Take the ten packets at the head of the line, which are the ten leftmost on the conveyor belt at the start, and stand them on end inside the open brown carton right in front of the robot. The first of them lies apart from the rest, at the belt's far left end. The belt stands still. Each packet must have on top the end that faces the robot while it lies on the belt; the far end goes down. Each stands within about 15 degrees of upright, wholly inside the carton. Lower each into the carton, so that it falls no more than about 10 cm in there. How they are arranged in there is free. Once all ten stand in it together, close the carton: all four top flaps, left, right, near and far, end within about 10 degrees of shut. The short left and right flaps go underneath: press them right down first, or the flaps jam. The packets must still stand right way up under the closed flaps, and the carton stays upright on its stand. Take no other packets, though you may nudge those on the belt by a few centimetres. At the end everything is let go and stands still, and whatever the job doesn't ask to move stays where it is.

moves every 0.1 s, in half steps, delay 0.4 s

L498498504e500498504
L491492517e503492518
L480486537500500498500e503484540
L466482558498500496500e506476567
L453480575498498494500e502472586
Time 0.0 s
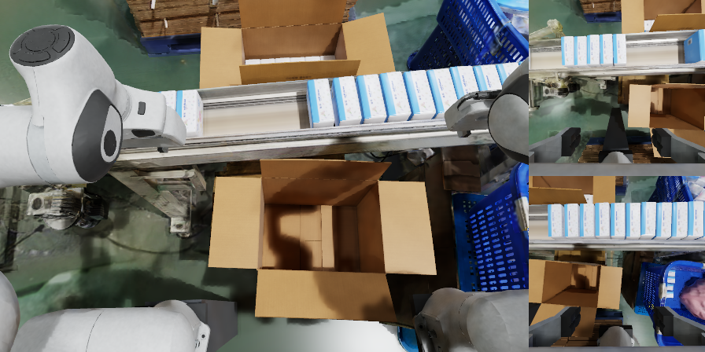C569 R598649326501600501600499505079e603565210 L436649320500600502600500501078e438565204

L438480590498498494500e499474602
L421484601498498494500e492478616
L405492608498498494500e483486627
L386500611498498494500e473496636
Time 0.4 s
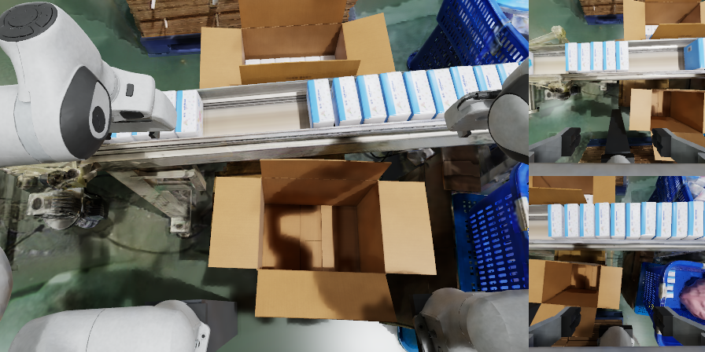C569 R598649326501600501600499505079e603565210 L430646330502600502600498502078e438561215

L368512609498498494500e463508640
L351526606500498496500e450522643
L337542597500496496500e438538640
L326556585e427554633
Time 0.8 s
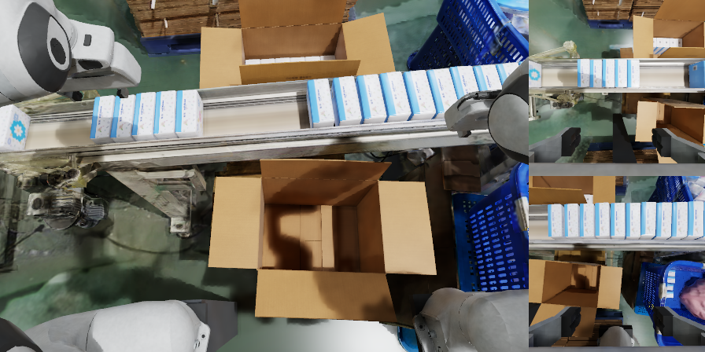C569 R598649326501600501600499505079e603565210 L410644351505600502600494504078e435559239

L317570568e418570623
L316582552e411582608
L323590534500500500500e412592592
L331596515e411598574
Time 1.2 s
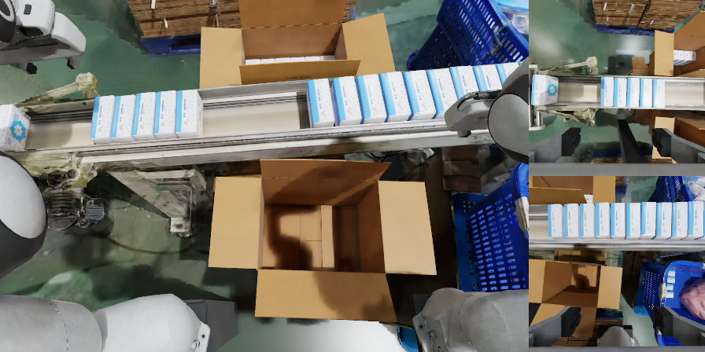C569 R598649326501600501600499505079e603565210 L381651369507600502600493506078e425564263

L342600499500500500500e416602559
L356600488498502500500e421604545
L375596482e430602531
L395586477498504502500e439592518
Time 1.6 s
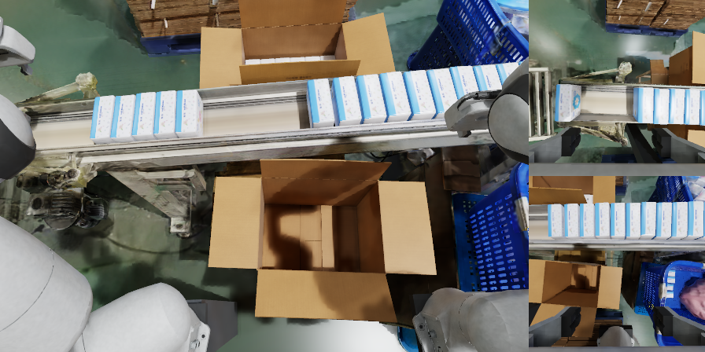C569 R598649326501600501600499505079e603565210 L342669377507600502600493507078e408581284

L414574474e451580509
L433562476e464566506
L455544483500502500500e474550502
L477526490e486528501
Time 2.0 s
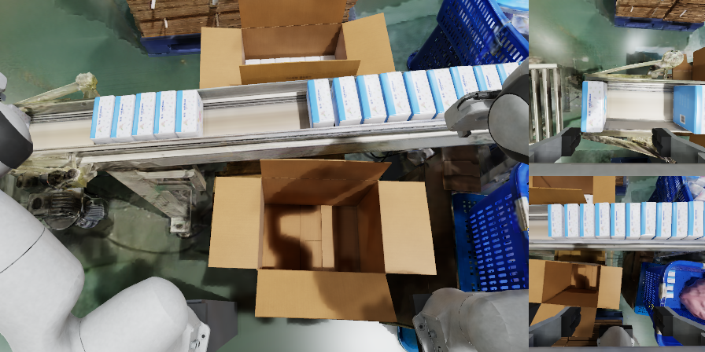C569 R598649326501600501600499505079e603565210 L311693372506600501600494506078e391602292

L494506500e494510500
hold
hold
hold
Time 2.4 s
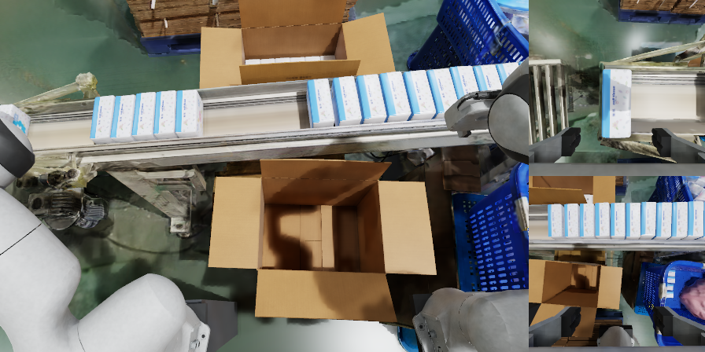C569 R598649326501600501600499505079e603565210 L300703367505600500600495505078e385613293

hold
L501522512
L504544526
L504560534
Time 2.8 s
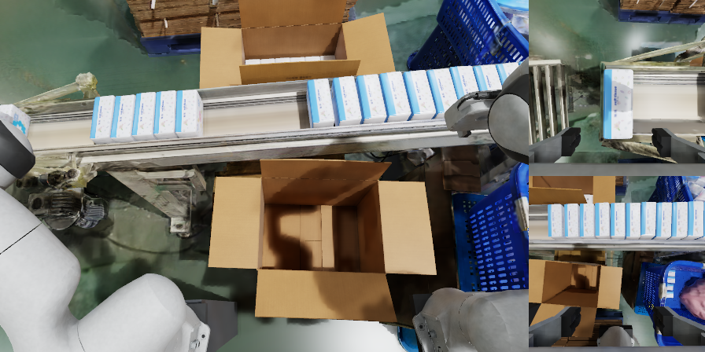C569 R598649326501600501600499505079e603565210 L300703368505600500600495504078e384615293

L502556534
L500550524
L501554514
L502544506
L500528504
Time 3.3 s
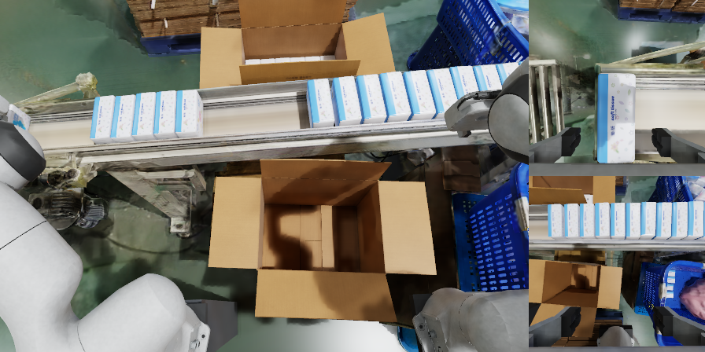C569 R598649326501600501600499505079e603565210 L301712372506600500600494504078e383623295

L500506502500502500466
L500502502500502500466
L500502502500500500482
hold
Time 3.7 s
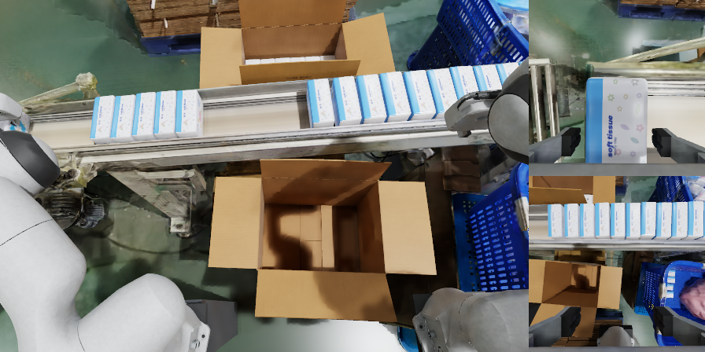C569 R598649326501600501600499505079e603565210 L302722375506600500600494504078e382633296

hold
L500504500
L500460500
L500418500
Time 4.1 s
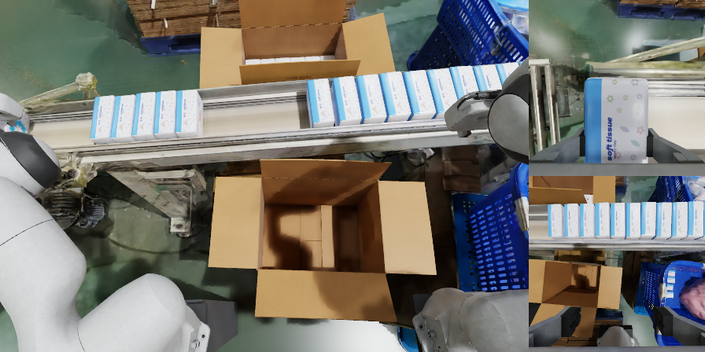C569 R598649326501600501600499505079e603565210 L302722375506600500600494504048e382632296

L507386490
L515392481
L526414466
L533418458
L537414450
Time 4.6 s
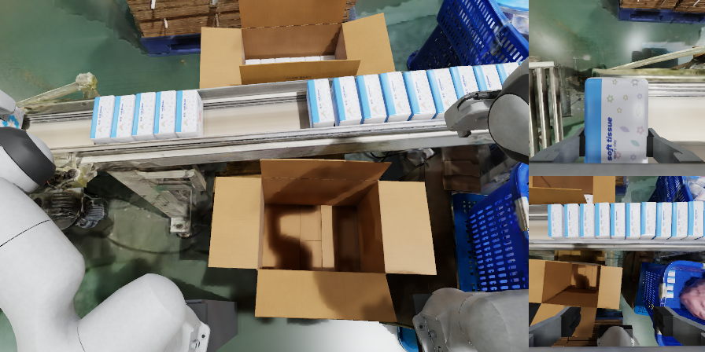C569 R598649326501600501600499505079e603565210 L302708375506600500600494504048e384624295

L538414448500500500506
L537418450
L537420450
L537416452
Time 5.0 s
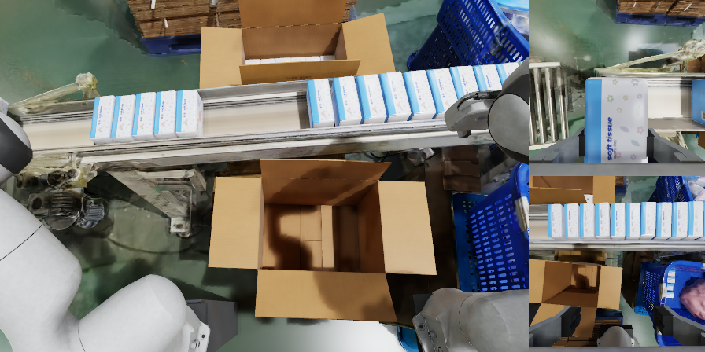C569 R598649326501600501600499505079e603565210 L307692369506600500600494504048e389605292

L537416450
L522452469
L509488487
L500514502
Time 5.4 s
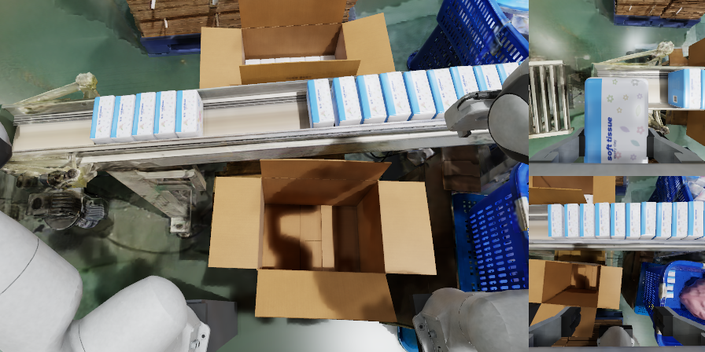C569 R598649326501600501600499505079e603565210 L314674359506600500600494504049e396587284

L498504502
L498492500
L500496496
hold
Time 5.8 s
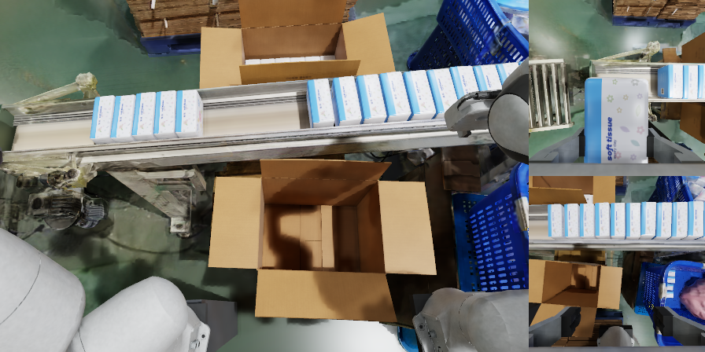C569 R598649326501600501600499505079e603565210 L318666354506600500600494504049e401579278

hold
hold
hold
hold
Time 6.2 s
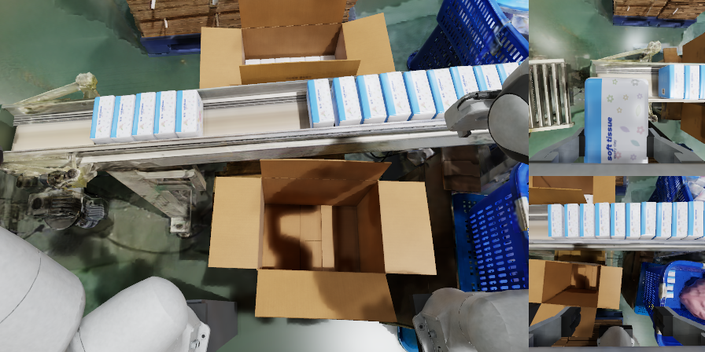C569 R598649326501600501600499505079e603565210 L317666354506600500600494504049e401580279

L512504503498498498500e504498502
L543514511497494492500e514498507
L591528520491488483500e525496514
L635540525486482475500e539492519
L669546521480476471500e549492521
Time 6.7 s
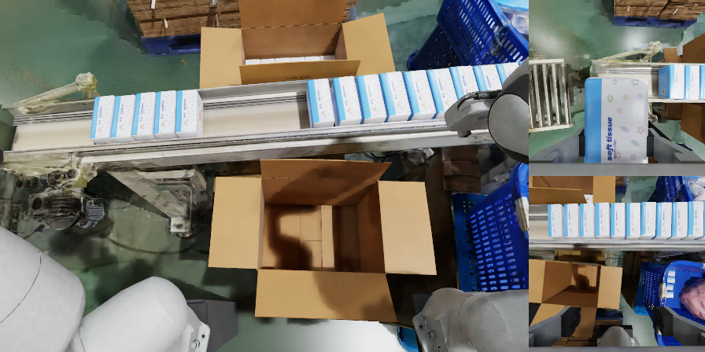C569 R598649326501600501600499505079e603565210 L318666354506600500600494505049e402579279

L693546515474472466500e557490522
L714542502466470466500e565488518
L727536487458468465500e571488517
L733528469454470469500e574486509
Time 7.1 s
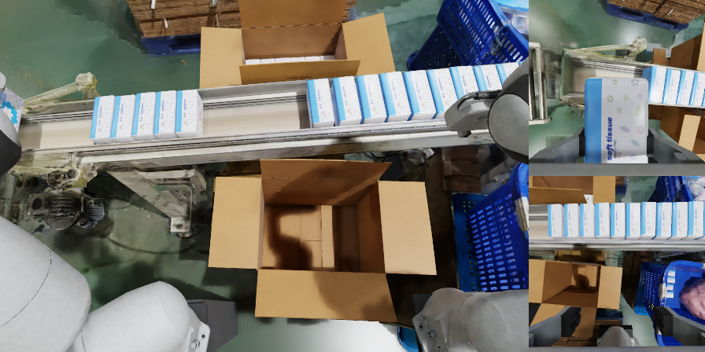C569 R598649326501600501600499505079e603565210 L339673358521598493597481516048e407579282

L730516455450472471500e574486503
L720504443446472474500e572486497
L703494435443476478500e569488493
L683488430445480484500e561488488
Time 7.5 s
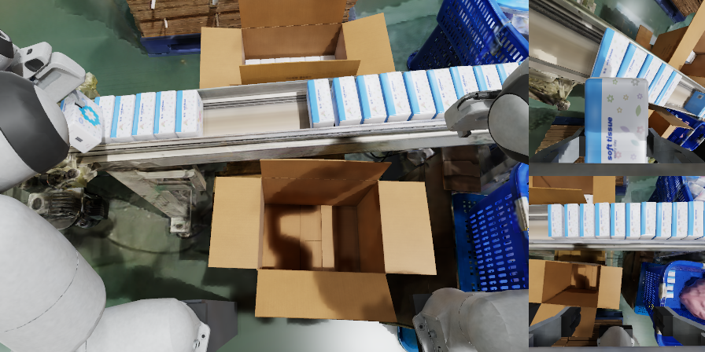C569 R598649326501600501600499505079e603565210 L386682358548584476583466545048e421577286

L657482428449484487500e553488484
L629480434455488489500e545490483
L600480443462490491500e535492486
L571486459472494496500e527494488
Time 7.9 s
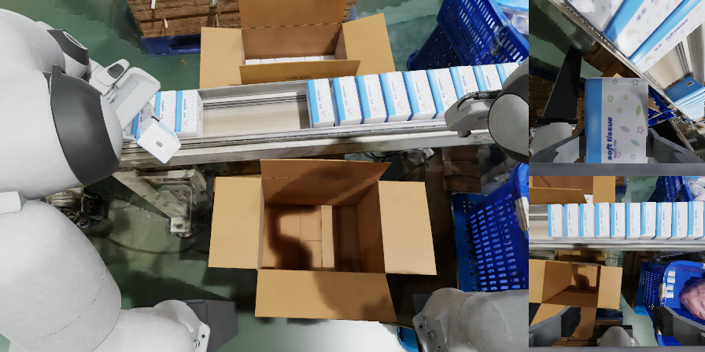C569 R598649326501600501600499505079e603565210 L436682343569557455565480573048e436574285

L540490475484496499500e515496491
L511494493494498500500e504498498
hold
hold
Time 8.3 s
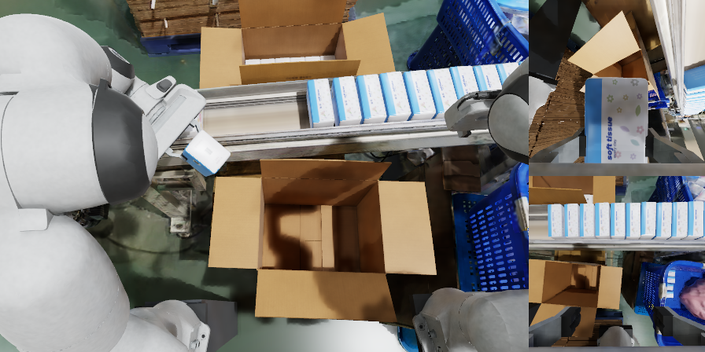C569 R598649326501600501600499505079e603565210 L459679331575539446559498581048e444573283

hold
hold
R489500511502496498500e499496508
R459498539509488493500e500486534
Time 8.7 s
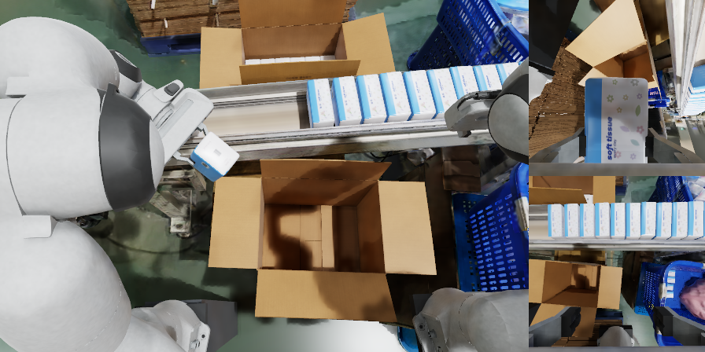C569 R598649326501600501600499505079e603565210 L460678331576537446558500582048e445572282

R407500574515474487500e495474570
R345508596521462485500e489466604
R283516596527452490500e476470623
R229524568528444498500e461480630
R188534517525438510500e449492627
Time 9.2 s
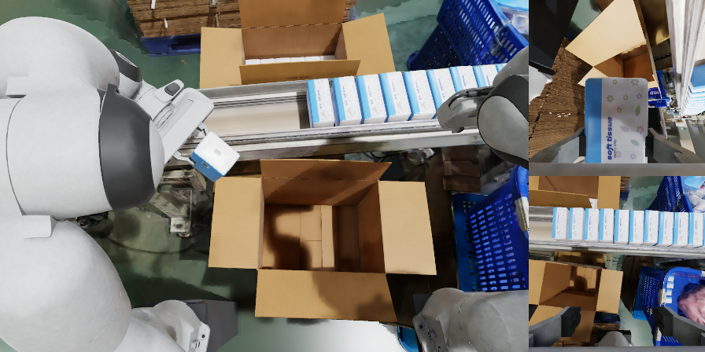C569 R592648330504600505599495513079e602563214 L460678330576537446558500581048e445572282

R174538462519438521500e440504618
R193536415512444529500e435514602
R241528390504452530500e437520580
R309518395500464526500e448520557
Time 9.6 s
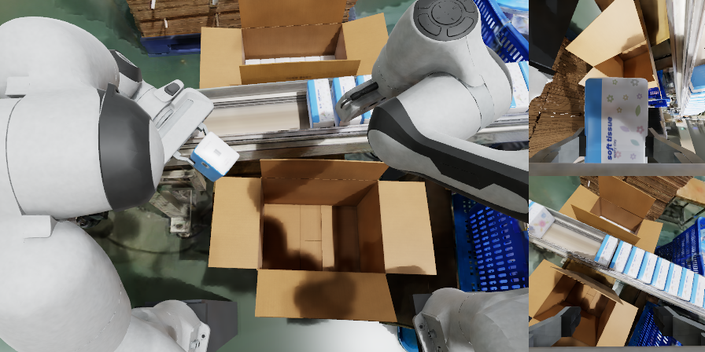C569 R543652345502597526587486548079e597559237 L460678330576537446558500581048e445572282

R392508433499480516500e470514532
R463500480500494506500e491506513
hold
R504500504
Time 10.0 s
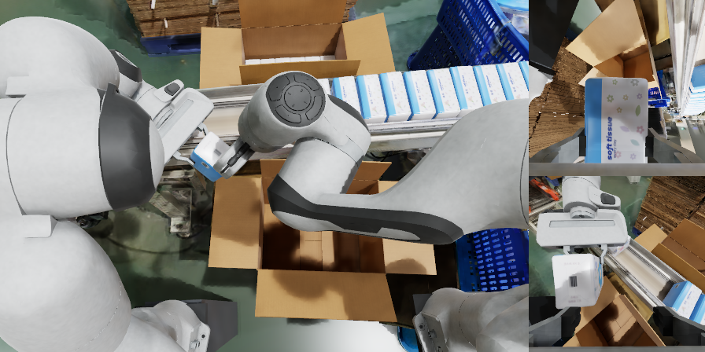C569 R479659323468591526561498579079e585561256 L460678330575537446558500581048e445572282

hold
hold
hold
hold
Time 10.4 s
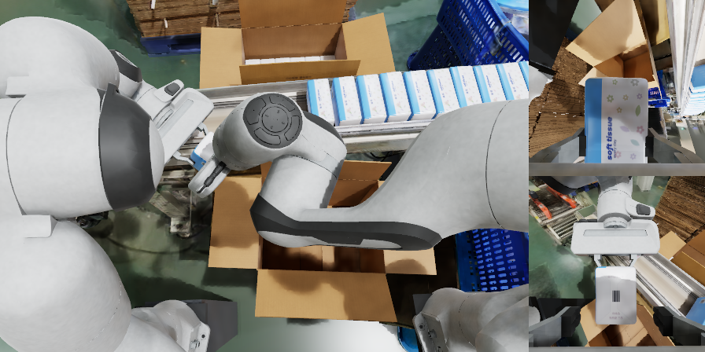C569 R474659321465590526559500581079e582562259 L460678330575537446558500581048e445572282

R496514504
R492528505
R487538509
R487536511
R487530509502498502500
R487532507
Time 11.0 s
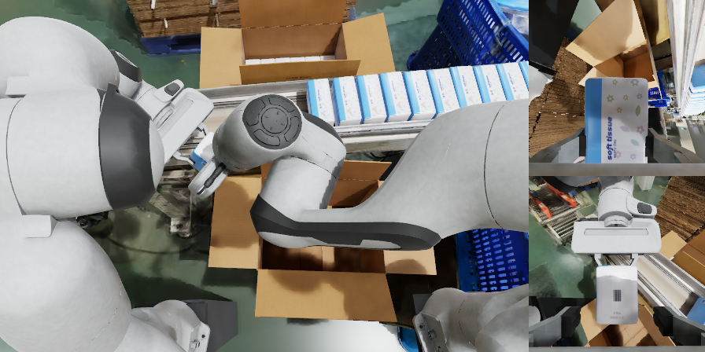C569 R474661320466590525559500581079e581563261 L460678330575537446558500581048e445572282

R492522505500500500466
R496508504500500500466
R498496502502500500480
hold
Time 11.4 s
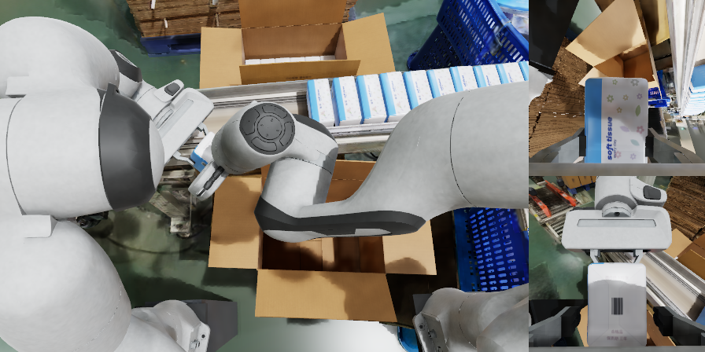C569 R472667322465590525558500581079e578565266 L460678330575537446558500581048e445572282

R498498500
R498500500
L500502498500500500531
R500498502500500500507 L500502500500500500531
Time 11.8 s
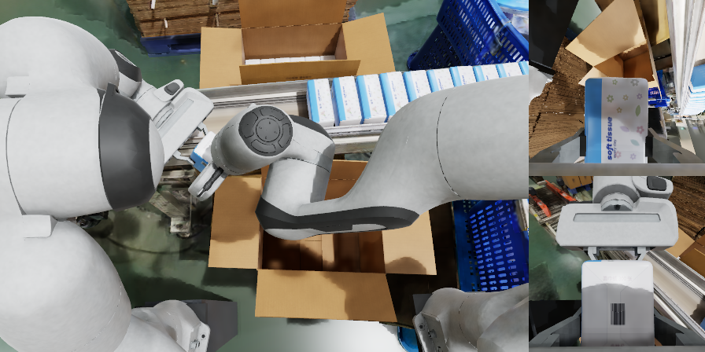C569 R471669323465590525558500581048e577566268 L460678331576537446558500581047e445572282

R500500502 L500500502500500500520
hold
L481488515
L462480528
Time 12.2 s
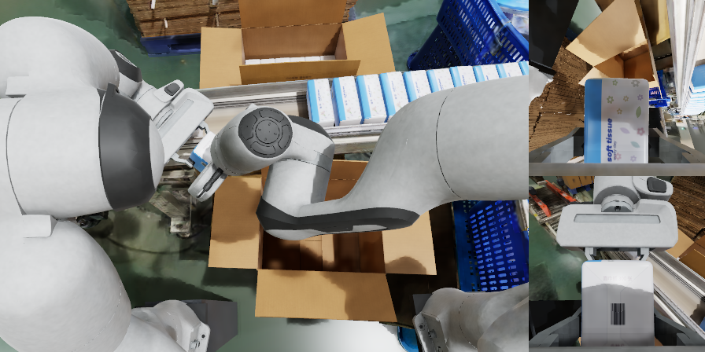C569 R471669323464590526558500581048e577566268 L460678330575537446558500581078e445572282

R515514485498492496500 L446480534500502500500
R532528472497486490500 L446488530502504502500
R544534465495484490500 L450504527510510505500
R542530469497484490500 L446508524517514509500
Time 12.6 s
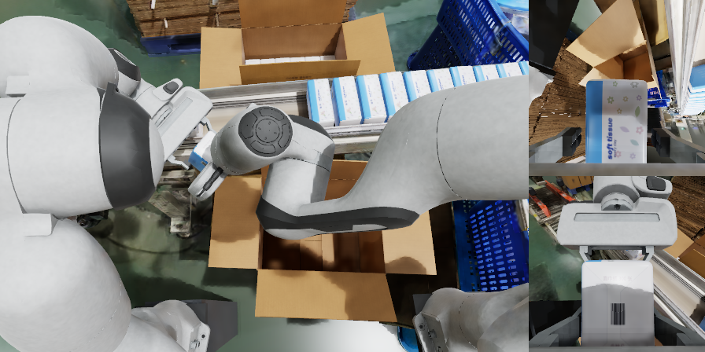C569 R471669323465590526558500581048e577566268 L458677332576537446558500581077e445573283

R540532473497482490500 L444512522521514511500
R542536477497482490500 L445514520521514509500
R543536483495484490500 L445516520521514509500
R543538483497484490500 L444518522521516511500
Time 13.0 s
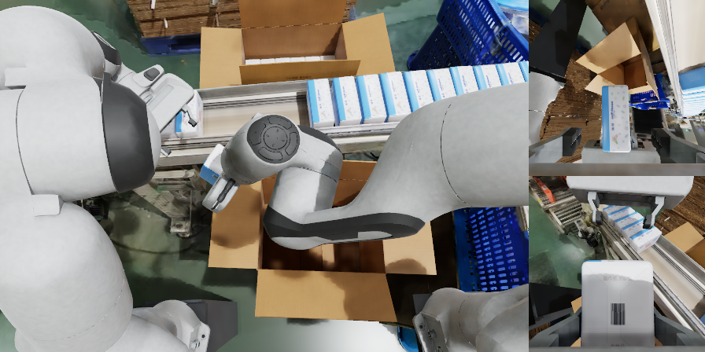C569 R477675317468593520550498587048e578565267 L447676338572542445562497579077e443575286

R541540485497482490500 L444516522521516511500
R541542487497482490500 L445516520519516509500
R541542491495484490500 L443518520519514509500
R541542489495484490500 L445518520519514509500
